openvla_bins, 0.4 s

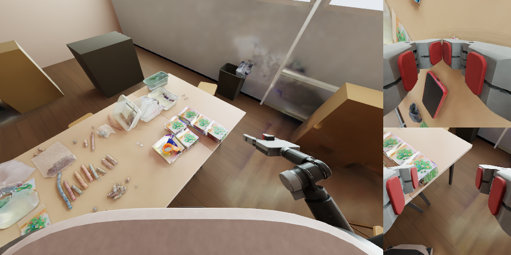R 395 59 819, -2 -17 98, 100 1 2, 105. L -713 602 795, -71 38 59, 70 49 53, 12. Base. Camera 1008, 0 -61 -79

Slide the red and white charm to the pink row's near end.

128 128 128 128 128 128 253 125 120 134 127 143 147 29 128 128 128
